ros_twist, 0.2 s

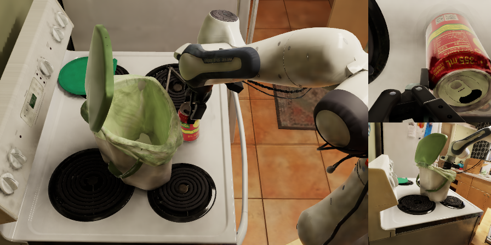R 525 142 93, 6 23 -97, -96 27 1, 65. Camera -252 527 1054, 59 -28 -76, -43 -90 0

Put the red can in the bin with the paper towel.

twist: {linear: {x: -0.004, y: -0.013, z: 0.110}, angular: {x: 0.01, y: 0.01, z: 0.00}}
gripper: {position: 0.065}
